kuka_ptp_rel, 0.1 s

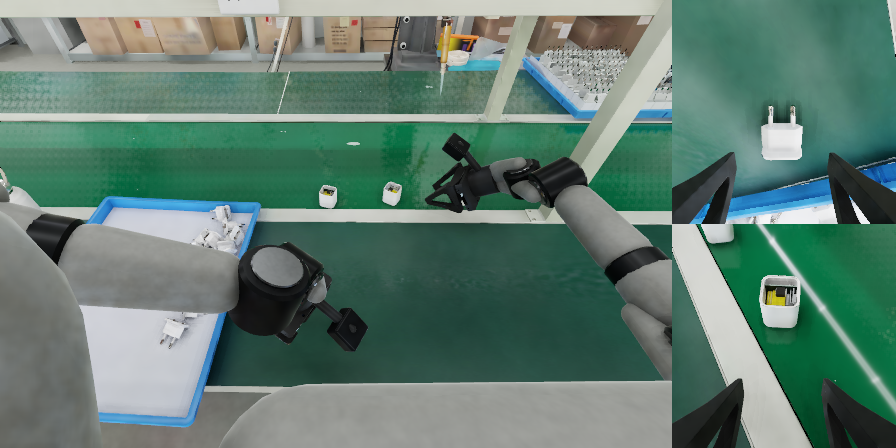R joints -16 34 -11 -96 5 27 -57, 616 -158 56, 39 68 -62, 87 -50 0, 50. L joints -65 55 -102 -137 -43 55 -72, 322 138 60, 13 24 -96, -86 51 1, 58. Torso joints 570. Base. Camera 64 59 539, 69 0 -72, -1 -100 -1

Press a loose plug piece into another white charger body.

R: PTP_REL {A1 -1.09, A2 -2.33, A3 -1.02, A4 0.82, A5 -0.90, A6 1.57, A7 1.58}
R: GRIP(50.9)
L: GRIP(58.8)
SET_base({forward 0.0, left 0.0, turn_left 0.05})
